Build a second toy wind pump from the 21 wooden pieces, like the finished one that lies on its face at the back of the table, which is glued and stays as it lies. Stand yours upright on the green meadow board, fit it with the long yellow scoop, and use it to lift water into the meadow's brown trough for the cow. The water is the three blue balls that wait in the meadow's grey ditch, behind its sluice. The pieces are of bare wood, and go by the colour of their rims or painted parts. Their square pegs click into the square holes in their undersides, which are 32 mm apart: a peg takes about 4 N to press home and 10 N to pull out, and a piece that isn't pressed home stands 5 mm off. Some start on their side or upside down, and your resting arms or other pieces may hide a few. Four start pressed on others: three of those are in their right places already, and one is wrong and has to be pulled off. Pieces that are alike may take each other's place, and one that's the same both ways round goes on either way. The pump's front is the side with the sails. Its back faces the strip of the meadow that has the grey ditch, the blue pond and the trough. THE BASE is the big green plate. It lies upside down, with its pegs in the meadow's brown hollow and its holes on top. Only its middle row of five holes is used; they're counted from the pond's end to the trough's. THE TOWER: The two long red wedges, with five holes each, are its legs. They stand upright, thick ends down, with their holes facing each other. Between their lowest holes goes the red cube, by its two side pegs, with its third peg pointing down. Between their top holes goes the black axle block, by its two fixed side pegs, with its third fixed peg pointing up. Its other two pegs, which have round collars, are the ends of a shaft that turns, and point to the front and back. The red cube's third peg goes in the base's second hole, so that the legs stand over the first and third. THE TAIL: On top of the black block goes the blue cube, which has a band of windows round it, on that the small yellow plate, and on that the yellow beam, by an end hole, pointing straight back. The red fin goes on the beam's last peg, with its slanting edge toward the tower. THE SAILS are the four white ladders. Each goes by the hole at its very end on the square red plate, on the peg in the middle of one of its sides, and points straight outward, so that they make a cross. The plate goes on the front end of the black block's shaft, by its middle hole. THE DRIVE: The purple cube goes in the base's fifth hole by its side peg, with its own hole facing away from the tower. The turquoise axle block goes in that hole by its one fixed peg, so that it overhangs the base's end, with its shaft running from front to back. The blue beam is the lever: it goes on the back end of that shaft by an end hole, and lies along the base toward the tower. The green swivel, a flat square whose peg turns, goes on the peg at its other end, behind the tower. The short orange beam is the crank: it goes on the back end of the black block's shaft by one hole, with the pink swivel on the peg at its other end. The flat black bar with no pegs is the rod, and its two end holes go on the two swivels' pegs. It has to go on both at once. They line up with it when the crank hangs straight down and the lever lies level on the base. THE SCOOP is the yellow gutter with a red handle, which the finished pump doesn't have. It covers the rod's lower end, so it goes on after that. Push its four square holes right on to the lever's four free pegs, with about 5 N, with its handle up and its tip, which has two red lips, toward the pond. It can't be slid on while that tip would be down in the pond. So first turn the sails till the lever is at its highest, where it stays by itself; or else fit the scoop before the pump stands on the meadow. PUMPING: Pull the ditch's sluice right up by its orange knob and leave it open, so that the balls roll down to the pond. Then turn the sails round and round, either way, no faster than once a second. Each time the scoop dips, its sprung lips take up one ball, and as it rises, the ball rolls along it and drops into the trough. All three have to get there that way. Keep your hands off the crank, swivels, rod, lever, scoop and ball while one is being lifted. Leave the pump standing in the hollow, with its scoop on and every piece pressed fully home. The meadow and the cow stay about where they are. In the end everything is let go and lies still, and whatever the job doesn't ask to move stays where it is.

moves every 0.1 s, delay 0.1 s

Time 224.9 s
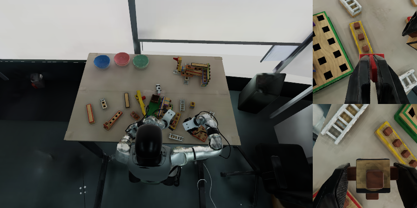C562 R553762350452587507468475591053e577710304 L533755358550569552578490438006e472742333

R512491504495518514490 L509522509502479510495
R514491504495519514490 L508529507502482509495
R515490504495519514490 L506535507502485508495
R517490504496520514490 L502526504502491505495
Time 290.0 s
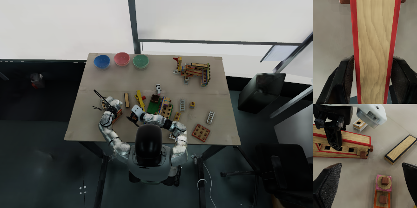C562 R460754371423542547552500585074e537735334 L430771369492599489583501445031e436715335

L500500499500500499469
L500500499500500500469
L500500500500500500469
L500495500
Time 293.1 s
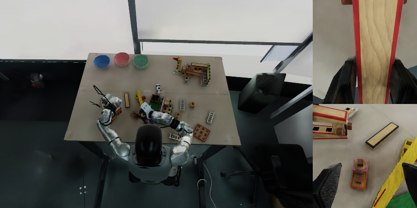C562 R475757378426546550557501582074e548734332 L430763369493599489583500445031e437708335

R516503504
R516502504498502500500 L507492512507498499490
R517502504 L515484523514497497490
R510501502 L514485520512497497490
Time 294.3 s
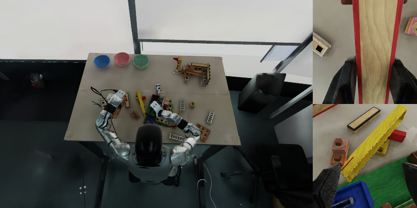C562 R491759380431550552561502579074e558732328 L443754384503595532588513454031e433710332

R519503501498502499500 L530475518525504491490e489509490
R518502501498502499500 L533476516524505490490
R519503501498502499500 L534478515524505490490
R519503501498502499500 L532475515526505491490
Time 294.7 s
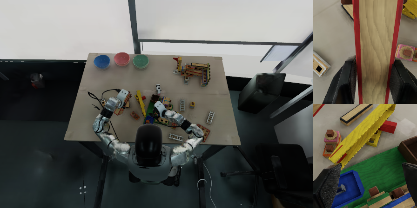C562 R498761381433553553563502578074e561731326 L450749388511583554588517456031e430716329

R519503500498502498500 L533474514526505491490
R518502500498502499500 L532473514526505491490e492511489
R518502499498502499500 L531473513526505491490e493510489
R519503499498502498500 L530475511526505491490
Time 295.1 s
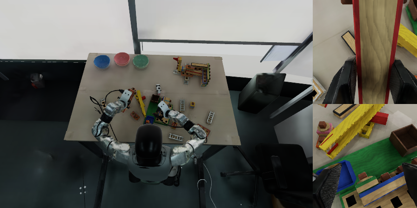C562 R505762381436556553565502576074e564729323 L459744392521564574588520458031e428722326

R519502499498502498500 L532478509525505491490
R519502499498502498500 L531473510527504491490
R520502499497502498500e507500492 L530472509527503492490
R520502498497502498500e507500491 L531473507527503492490
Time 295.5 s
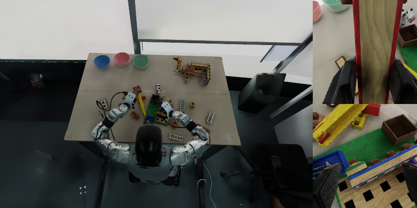C562 R511762380438559552566503575074e567728321 L470741394530542586589521459031e428729324

R521502499498503498500 L532474505526503491490
R521501499499503497500 L536477502526503491490
R521501498499503497500 L538478500525502491490
R519501498499502497500 L541481494523501491490
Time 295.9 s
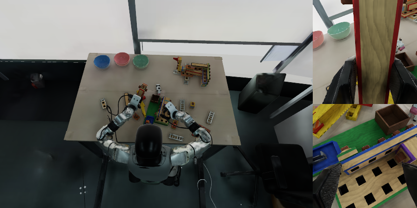C562 R518763379442561553568502573074e569727318 L482737396535515592590522462031e432737324

R517502497498502498500 L541484490519500491490
R514501498 L537488489516500492490
R514501498498502499500 L536492485511499493490
R514501498499502498500 L534497482507498493490
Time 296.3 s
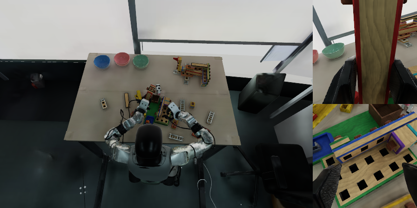C562 R523763378444564553569502572074e571725316 L495735393535495594592519467031e441745325

R515501498499502498500 L537499479504498493490
R511501498 L525496484503499495490
R510500499499502499500 L523499482500499496490
R512500498499502498500 L525503479498498496490e525513495
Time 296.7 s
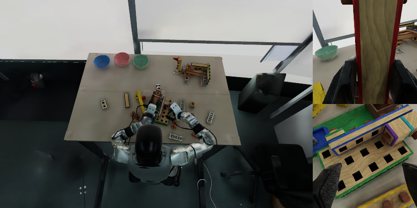C562 R526763377446565553570501571074e572724314 L503737387530493595594515471031e450750325

R515501497498502498500 L535504473496499494490e534515493
R511502497 L523500481498499496490
R511501498498502499500 L521502481498498496490
R512501498498502499500 L523506479497498496490
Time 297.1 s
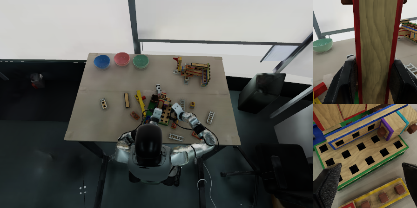C562 R529763376447567552571500571074e573722313 L512739381527496596596510473031e459754322

R514501498498503499500 L527507477496499495490
R512502498498503499500 L521506480497499496490
R509501499 L514502486499500497490
R508501499 L505503490500500497490
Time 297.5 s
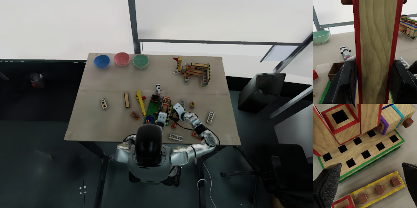C562 R532763376449568552572500570074e574721312 L519743375525501597597506475031e464756320

R509501498 L499504492500501497490
R510501499499502499500 L499505492500501496490
R509500500 L500502493500502496490
R508501500 L501502493500502496490
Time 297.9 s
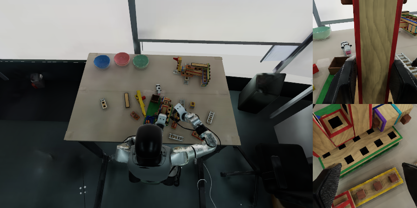C562 R533763375450569552572500569074e574721311 L518747374524502597597505476031e464757318

R508501500 L500502494500501497490
R508501500499502499500 L499502494500501497490
R509501500 L499502494500501497490
R508501500 L500500495
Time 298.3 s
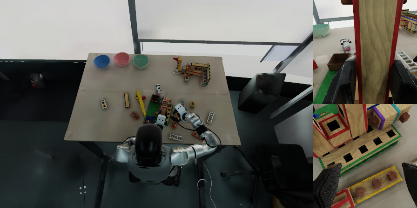C562 R535763375450569552572501569074e575720311 L517749373525503597597503475031e462758317

R507501500 L501498495
R506501500 L501497496
R505501500 L501497496
R505500501 L501497496
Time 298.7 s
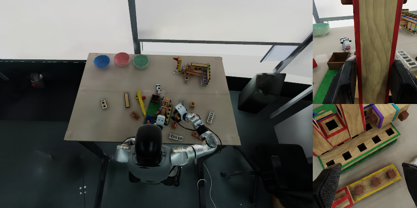C562 R535763374450570552573500569074e575720311 L517749373525503597597503475031e462758316

R505500500 L501497496
R504501500 L501496496
R502501500 L501496497
L502497498
L502498499
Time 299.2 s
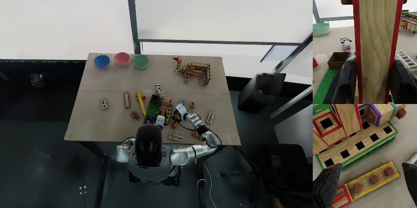C562 R536764374451570552573500568074e575720310 L516749372524502597597502476031e462758316

L502499499
L502499500
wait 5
L500502499500501499490
L499505498501502499490
L498506499
L497505500
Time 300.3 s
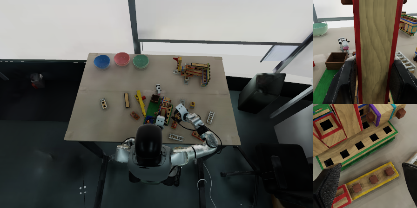C562 R536764374451570552573500568074e575720310 L516749372526501596596500474031e461758316

L498503500
L498504500
L499504500
L499504500
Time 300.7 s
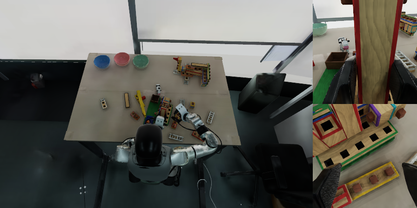C562 R536764374451570552573500568074e575720310 L516750372527500596596500473031e460758315

L498504499
L498504499
L498504499
L499504499
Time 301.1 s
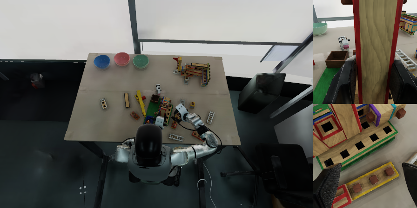C562 R536764374451570552573500568074e575720310 L516750372527500596596500473031e460758315

L499505499
L498505499
L498505500
L499505500
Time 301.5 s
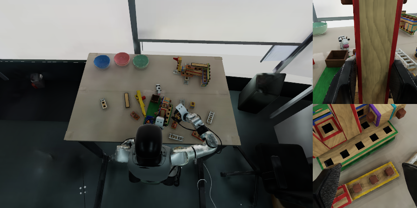C562 R536764374451570552573500568074e575720310 L516751372527500596596500473031e460759315

L499505500
L499503499
L499502499
L499502499
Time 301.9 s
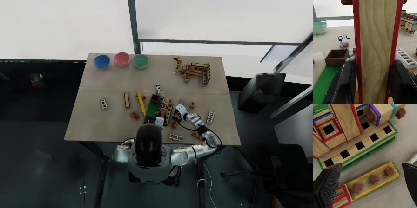C562 R536764374451570552573500568074e575720310 L516752372527500596596500473031e460759314

L499502499
L499502500
L499502500
L499502500
L499502500
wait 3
L500501500
L501501501
L501504501498500501490
L501507501
L501507500
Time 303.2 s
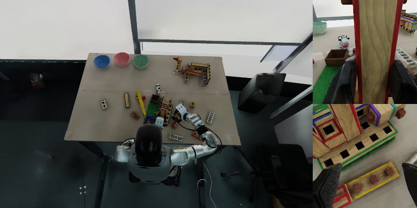C562 R536764374451570552573500568074e575720310 L516752372527500596596501473031e460759314

L501509500498500502490
L501511500497500503490
L500512500497500503490
L500513500496500502490
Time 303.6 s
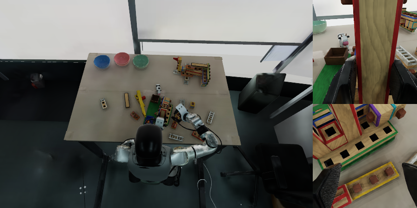C562 R536764374451570552573500568074e575720310 L516753372527501596596501473031e460759314

L500515499496501503490
L500500500500500500490
L500500500
L500503500
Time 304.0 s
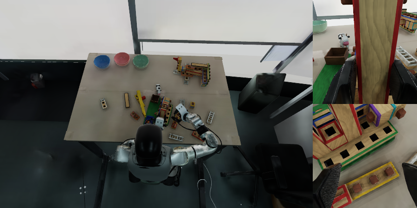C562 R536764374451570552573500568074e575720310 L516753372526501596596500474031e460759314

L500503500
L500503500499500501523
L500503500498500501523
L501503500499500501519
hold
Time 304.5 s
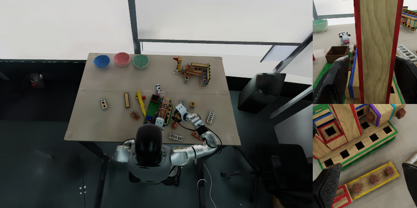C562 R536764374451570552573500568074e575720310 L516755372526502597597501474053e460759314

hold
L502498500
hold
L499490492500501499529
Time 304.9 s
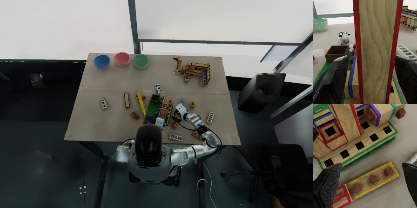C562 R536764374451570552573500568074e575720310 L516755372526502597597501474053e459759314

L496481484501501499529
L491477478497507500516
L487480477493512502500
L485484481490516502500
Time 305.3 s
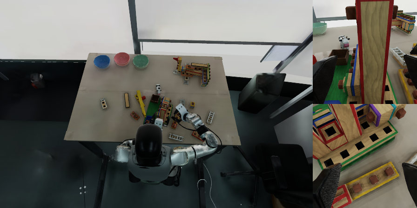C562 R536764374451570552573500568074e575720310 L513748366532505595595502468081e455758314

L487486484489518501500
L487490488488519502500
L487491489488519502500
L485492491488518502500
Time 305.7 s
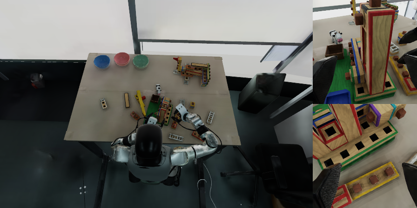C562 R536764374451570552573500568074e575720310 L508744362551518584586499448081e444753316

L485492491488518502500
L482494494487517503500
L480496495486516504500
L476501500485513506500
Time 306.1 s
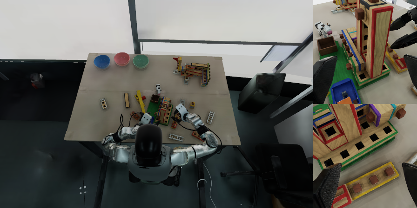C562 R536764374451570552573500568074e575720310 L502743359566533567573495431081e433744318

L472504504484511507500
L467509509484506509500
L464512512484503511500
L464515516485499513500
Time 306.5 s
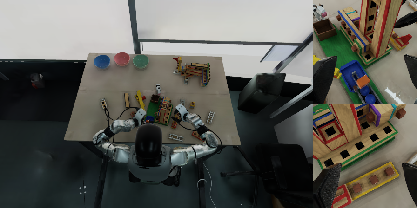C562 R536764374451570552573500568074e575720310 L492746361567553552565491425081e426733319

L463518518486497514500
L472516513489496510500
L471518514490495511500
L468518518491493513500
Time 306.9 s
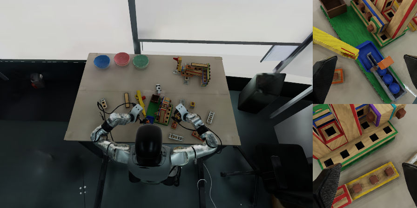C562 R536764374451570552573500568074e575720310 L484752365558568544567490426081e425728321

L471514516493494512500
L471518515493494511500
L472519515493494511500
L472517517494493511500
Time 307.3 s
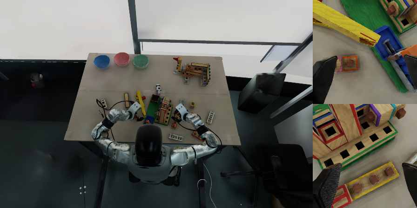C562 R536764374451570552573500568074e575720310 L475759371545580540572494430081e427726324

L478517514495494508500
L484516511497496506500
L489513509499496504500e500496502
L492508509500497502500e500495501
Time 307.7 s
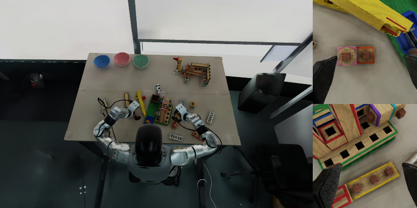C562 R536764374451570552573500568074e575720310 L471766374537586537574497433081e429726327

L493506508500497501500
L493505507
L493503508501497501500
L494503508501497501500
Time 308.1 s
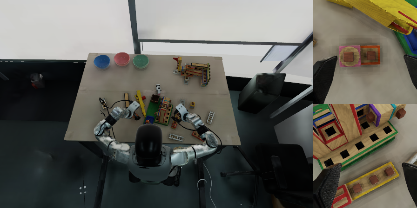C562 R536764374451570552573500568074e575720310 L470769375535587536575498433081e429725327

L493504508501497501500
L494501508
L494498506
L495496505
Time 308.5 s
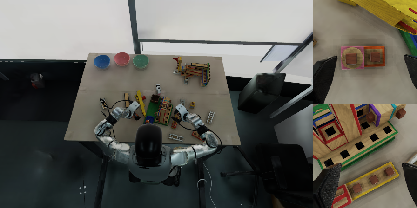C562 R536764374451570552573500568074e575720310 L469771376534587536575498434081e430726327

L495496505
L495496505
L495495505
L497495504
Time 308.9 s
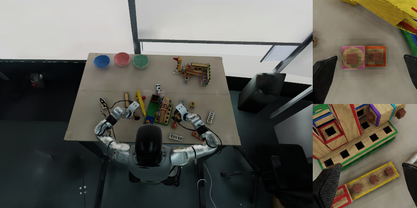C562 R536764374451570552573500568074e575720310 L469771376534587536575498434081e430726327

L498496503
L499498502
hold
hold
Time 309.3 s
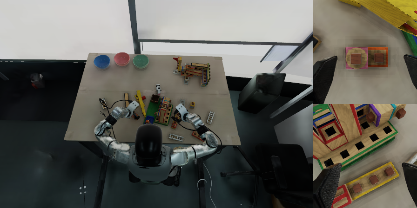C562 R536764374451570552573500568074e575720310 L468771377533587537576499435081e430726327

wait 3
L501512502500501501500
L502523504501502501500
L502528505
L501525505
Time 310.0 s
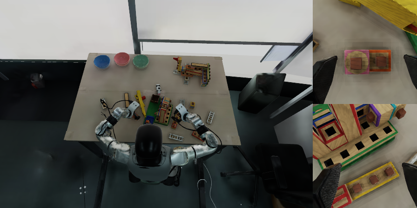C562 R536764374451570552573500568074e575720310 L469776378534586538576499435081e431728328

L501519504
L501515502
L501510500
L501506500
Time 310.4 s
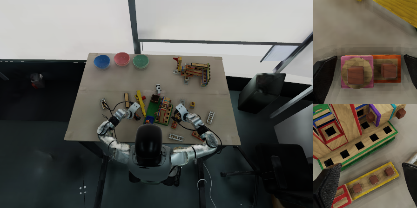C562 R536764374451570552573500568074e575720310 L470781379533586538576500435081e432730328

L500504499499501501460
L500503498499501501460
L501502499500501501460
L501502499500501501460
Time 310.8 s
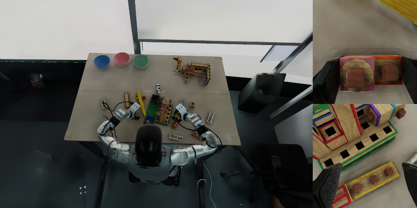C562 R536764374451570552573500568074e575720310 L469781379533586538576500435063e432731328

L501501499500501501460
L501501498500501500460
L501496498
L501490498
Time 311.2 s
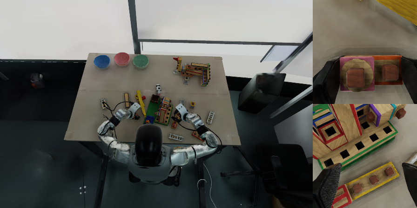C562 R536764374451570552573500568074e575720310 L470781379533586538575500434063e432730328

L500482499
L500473502
L501480501
L500490500
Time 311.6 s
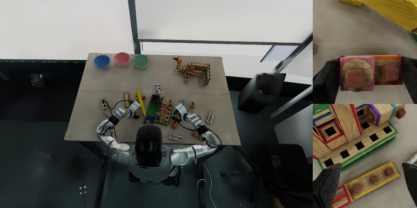C562 R536764374451570552573500568074e575720310 L469775379532587538575501433063e432728329

L500496500
L500497501
L500497501
L500497501
L500497501
